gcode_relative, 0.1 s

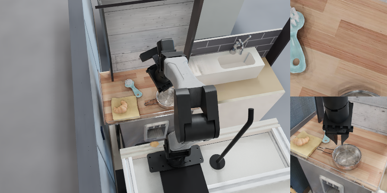R 254 -5 72, 36 13 -92, 34 -94 1, 15. Camera -252 167 903, 51 -11 -85, -19 -98 1

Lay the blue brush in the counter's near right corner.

G91 G1 X1.9 Y5.8 Z0.1 A0.1 B-1.0 C0.9 S46.0
